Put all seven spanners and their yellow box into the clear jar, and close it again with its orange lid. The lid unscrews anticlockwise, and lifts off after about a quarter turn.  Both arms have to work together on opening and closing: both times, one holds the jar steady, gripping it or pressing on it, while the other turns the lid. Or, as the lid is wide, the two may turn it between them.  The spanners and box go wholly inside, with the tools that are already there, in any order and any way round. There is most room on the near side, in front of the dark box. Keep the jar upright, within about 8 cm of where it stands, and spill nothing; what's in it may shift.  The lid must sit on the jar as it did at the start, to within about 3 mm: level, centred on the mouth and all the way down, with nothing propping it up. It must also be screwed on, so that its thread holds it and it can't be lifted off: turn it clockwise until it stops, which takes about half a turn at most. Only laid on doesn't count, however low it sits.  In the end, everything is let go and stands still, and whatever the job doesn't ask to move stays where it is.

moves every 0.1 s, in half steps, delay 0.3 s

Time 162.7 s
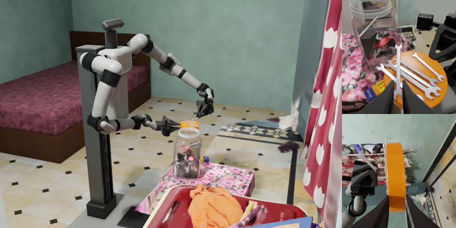C520 R515688728597511520490599498020e412655662 L539677733448543426417496556010e494609795

L495482481507504491490
L493466462515510482490
L492436439524520468490
L504414424531520457490
L498412420534522453490
L496422420535522455490
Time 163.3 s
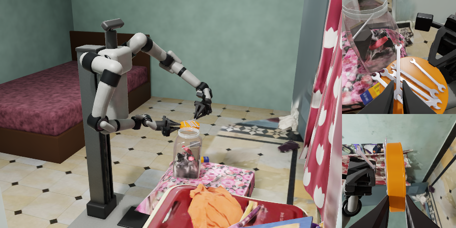C520 R515688728597510520490599498020e412655662 L535675727448551432419496558010e494603796

L494438419535522455490
L491444412533524456490
L484454404532526459490
L487462407534524458490
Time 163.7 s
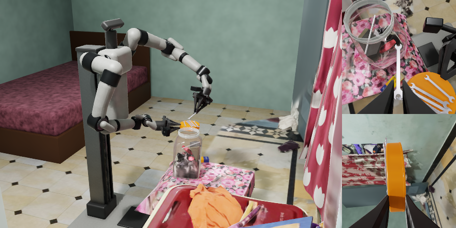C520 R515688728597510520490599498020e412655662 L534661712459579455427502568010e496586793

L482486411532524459490
L476504411531524463490
L473540427526520471490
L472568440520516478490
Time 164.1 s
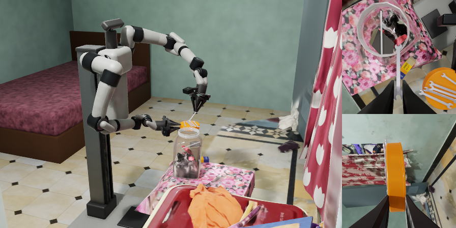C520 R515688728597510520490599498020e412655662 L533655694481596481438503579010e500578780

L478582468512508487490
L484584480504502494490
L489582487e505560479
L488584491e502562482
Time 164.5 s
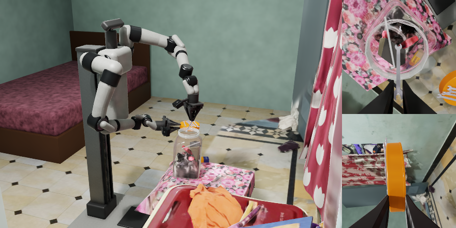C520 R515688728597510520490599498019e412655662 L526664680498600498449500586010e504580762

L486574492
L488560490
L495540491
L498528494
